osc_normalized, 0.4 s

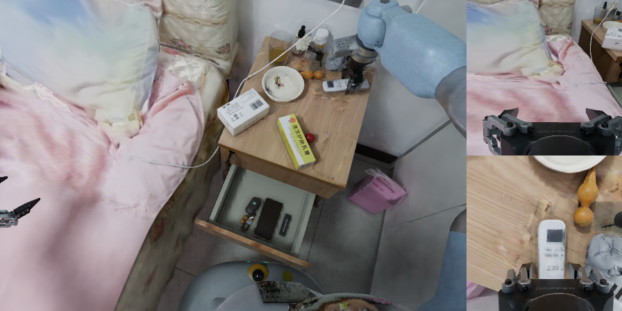R 697 -258 16, 15 -10 -98, 98 15 13, 55. L 299 572 138, 70 -40 -59, -48 -88 2, 104. Camera 122 79 807, 38 1 -93, 3 -100 0

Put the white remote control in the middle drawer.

[-0.001, 0.000, 0.000, 0.003, 0.005, 0.002, 0.99, 0.000, 0.000, 0.000, 0.000, 0.000, 0.000, -1.00]
